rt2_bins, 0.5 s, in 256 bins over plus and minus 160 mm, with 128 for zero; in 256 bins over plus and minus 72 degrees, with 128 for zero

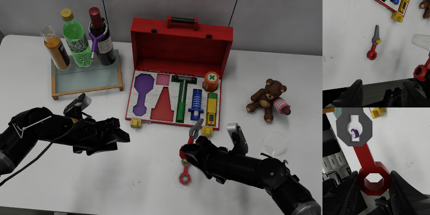R 240 -67 199, 35 72 -59, -39 -46 -79, 32. L 244 103 231, 16 -65 -74, 28 -69 67, 40. Camera 4 -22 954, 42 4 -91, 10 -99 0

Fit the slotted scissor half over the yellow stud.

0 137 128 102 94 107 177 255 121 213 126 173 98 115 152
